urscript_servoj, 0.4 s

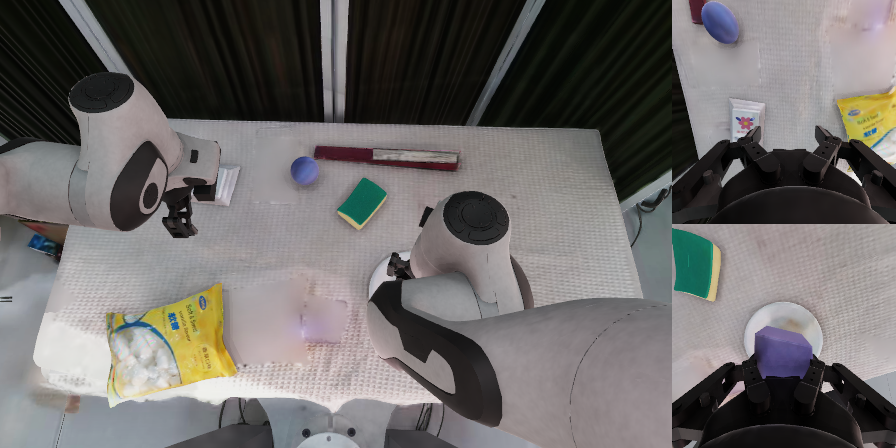R joints 9 -2 3 -161 0 158 -13, 366 -175 88, 0 0 -100, -35 -94 0, 62. L joints 28 9 -28 -139 8 146 37, 493 241 122, 0 0 -100, -100 -2 0, 85. Camera 193 -32 831, 36 2 -93, 3 -100 -1
servoj([0.1521, -0.0407, 0.0542, -2.8070, 0.0074, 2.7650, -0.2310]) # right
rq_move(70) # right
servoj([0.4931, 0.1571, -0.4971, -2.4177, 0.1395, 2.5512, 0.6496]) # left
rq_move(0) # left

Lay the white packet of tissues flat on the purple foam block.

servoj([0.1512, -0.0412, 0.0550, -2.8070, 0.0079, 2.7641, -0.2310]) # right
rq_move(190) # right
servoj([0.4813, 0.3358, -0.4495, -2.2151, 0.2439, 2.5041, 0.6927]) # left
